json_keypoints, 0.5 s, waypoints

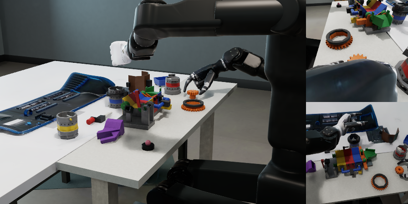R 432 -196 28, 4 87 -50, 100 -5 -1, 63, tips -34 77 169, -36 156 179, -33 94 115, -52 95 113, -70 99 108. L 608 -9 219, 25 -97 0, 94 25 -22, 80, tips 2 75 166, 4 169 177, 14 99 111, 32 102 111, 50 107 111. Camera -226 1169 466, 50 -81 -30, -85 -53 0
{"right": {"points": [427.2, -299.9, 87.4, 390.9, -193.7, 28.3, 473.5, -198.1, 27.5], "thumb": [-33.5, 76.9, 169.3], "index": [-36.1, 155.5, 178.8], "middle": [-33.2, 93.7, 115.2], "ring": [-51.9, 94.7, 112.6], "little": [-70.2, 98.7, 108.5]}, "left": {"points": [577.9, 107.2, 219.3, 655.3, 3.4, 208.3, 560.8, -21.2, 230.0], "thumb": [2.4, 74.8, 166.5], "index": [4.0, 169.4, 177.4], "middle": [13.5, 99.0, 111.3], "ring": [32.1, 102.1, 110.7], "little": [49.7, 107.2, 110.6]}}

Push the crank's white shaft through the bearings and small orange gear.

{"right": {"points": [427.2, -298.4, 87.1, 420.9, -193.8, 27.8, 440.8, -194.7, 27.6], "thumb": [-33.3, 81.8, 168.7], "index": [-36.3, 144.6, 179.2]}, "left": {"points": [577.9, 107.2, 219.2, 657.5, 4.0, 207.9, 558.8, -21.8, 230.6], "thumb": [2.5, 75.2, 166.5], "index": [4.0, 168.7, 177.5]}}
